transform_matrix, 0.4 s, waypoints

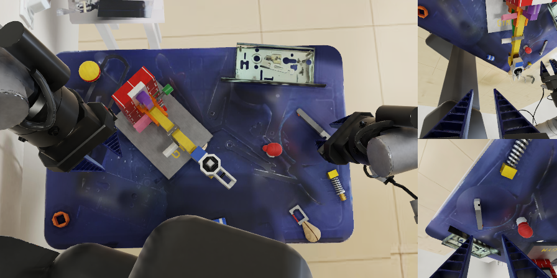R 410 -180 88, 16 27 -95, -88 47 -1, 47. L 209 187 338, -10 -34 -93, 83 -54 11, 34. Camera 138 -1 1166, 18 5 -98, 28 -96 0
right matrix: -0.443 -0.882 0.159 0.410 -0.840 0.470 0.269 -0.180 -0.312 -0.014 -0.950 0.088; gripper: 0.047
left matrix: 0.545 0.832 -0.102 0.209 0.766 -0.544 -0.343 0.187 -0.341 0.109 -0.934 0.338; gripper: 0.034

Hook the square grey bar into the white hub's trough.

right matrix: -0.443 -0.887 0.132 0.431 -0.857 0.462 0.230 -0.188 -0.265 -0.011 -0.964 0.068
left matrix: 0.545 0.832 -0.101 0.209 0.766 -0.544 -0.342 0.187 -0.340 0.109 -0.934 0.338
